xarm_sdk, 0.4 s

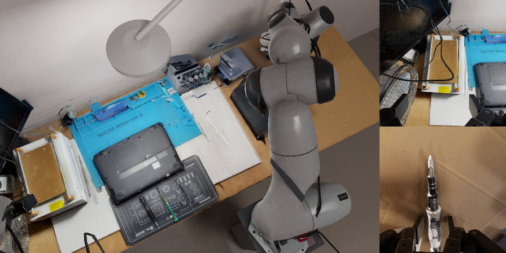R 592 -675 6, 29 18 -94, -52 85 0, 38. L 344 357 369, 45 -2 -89, -1 -100 2, 88. Camera 63 -7 1201, 30 -15 -94, -45 -89 0
right.set_servo_cartesian([591.9, -674.7, 5.6, 179.8, 19.7, -148.7])
right.set_gripper_position(370)
left.set_servo_cartesian([343.6, 357.2, 369.5, 179.0, -26.5, 0.0])
left.set_gripper_position(850)

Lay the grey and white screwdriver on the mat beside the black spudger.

right.set_servo_cartesian([593.0, -676.2, 5.3, 179.9, 19.7, -148.6])
right.set_gripper_position(2)
